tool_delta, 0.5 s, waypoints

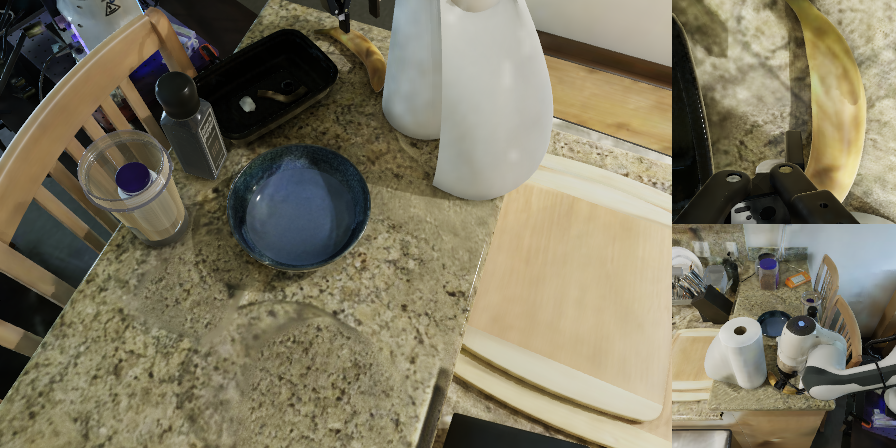R 40 575 652, 8 99 -11, 82 -1 57, 56. Camera 641, 0 90 44, 100 0 0

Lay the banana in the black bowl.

R479498534500500502499
